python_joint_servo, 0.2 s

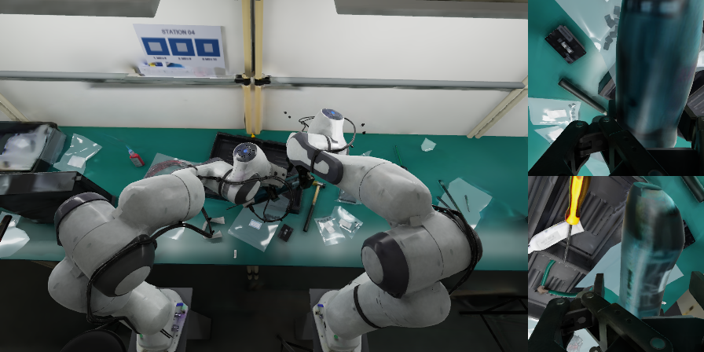R joints 35 -7 -20 -134 16 122 -110, 440 -159 226, -13 24 -96, -91 -42 1, 82. L joints -28 1 -16 -134 -12 151 31, 405 -78 203, 12 -27 -95, 91 41 0, 58. Camera -99 -24 1189, 50 -2 -87, 0 -100 2
right.servo_j([0.612, -0.124, -0.356, -2.334, 0.274, 2.130, -1.917])
right.gripper.move(0.082)
left.servo_j([-0.489, 0.014, -0.279, -2.347, -0.216, 2.641, 0.537])
left.gripper.move(0.058)

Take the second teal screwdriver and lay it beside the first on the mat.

right.servo_j([0.627, -0.099, -0.351, -2.360, 0.339, 2.181, -1.953])
left.servo_j([-0.502, 0.078, -0.284, -2.266, -0.157, 2.633, 0.457])
left.gripper.move(0.018)
